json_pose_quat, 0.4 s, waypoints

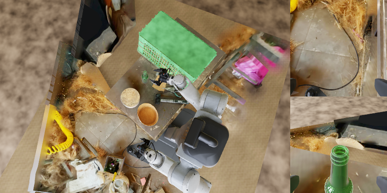R 382 -341 260, 87 0 -50, 1 -100 0, 82. L 261 202 184, 58 -9 -81, -15 -99 0, 82. Camera 261 77 1559, 8 -18 -98, -91 -42 0
{"right": {"position": [0.382, -0.341, 0.260], "rotation": [0.001, -0.866, -0.003, -0.500], "gripper": 0.082}, "left": {"position": [0.261, 0.202, 0.184], "rotation": [0.023, 0.949, -0.069, 0.308], "gripper": 0.082}}

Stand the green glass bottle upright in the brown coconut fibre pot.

{"right": {"position": [0.441, -0.344, 0.220], "rotation": [0.004, -0.864, -0.006, -0.503], "gripper": 0.057}}
